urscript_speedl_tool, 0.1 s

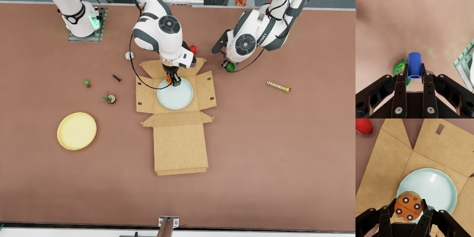R -30 857 486, 0 100 0, 46 0 -89, 63. L 266 869 622, 10 87 48, 60 -44 67, 27. Camera 927, 0 95 32, 100 0 0

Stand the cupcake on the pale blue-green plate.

speedl(in_tool([0.000, 0.000, 0.000, 0.00, 0.00, 0.00]), a=5) # right
rq_move(115) # right
speedl(in_tool([0.000, -0.005, 0.001, 0.00, 0.00, 0.00]), a=5) # left
rq_move(216) # left
